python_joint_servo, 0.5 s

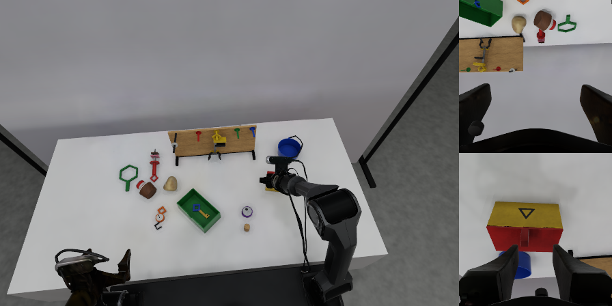R joints 10 111 -52 -47 15 67, 393 -238 103, 47 -9 -88, 17 98 -1, 40. L joints -4 -2 -27 -1 63 4, 110 295 303, 86 -8 -50, 9 100 1, 99. Camera -89 -33 1042, 56 -3 -83, -8 -100 -2
right.servo_j([0.171, 1.935, -0.900, -0.814, 0.269, 1.165])
right.gripper.move(0.040)
left.servo_j([-0.068, -0.039, -0.466, -0.026, 1.102, 0.065])
left.gripper.move(0.099)

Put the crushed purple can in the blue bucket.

right.servo_j([0.463, 1.968, -0.886, -0.252, 0.340, 0.578])
right.gripper.move(0.064)
